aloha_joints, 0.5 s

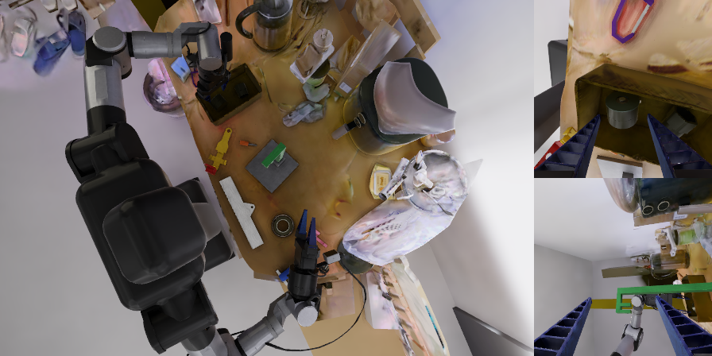R joints 2 -43 4 -99 -153 54 -100, 378 -160 293, 57 79 20, -2 26 -96, 88. L joints -26 74 -30 -93 86 82 -37, 290 366 75, -16 -12 -98, 93 31 -19, 66. Camera 281 -58 1347, 3 5 -100, 90 -44 1
[-0.446, 1.297, -0.523, -1.626, 1.503, 1.425, -0.638, 0.64, 0.029, -0.752, 0.065, -1.728, -2.670, 0.944, -1.746, 0.85]

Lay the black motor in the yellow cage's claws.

[-0.427, 1.253, -0.552, -1.600, 1.464, 1.386, -0.628, 0.65, 0.029, -0.752, 0.065, -1.728, -2.670, 0.944, -1.746, 0.86]
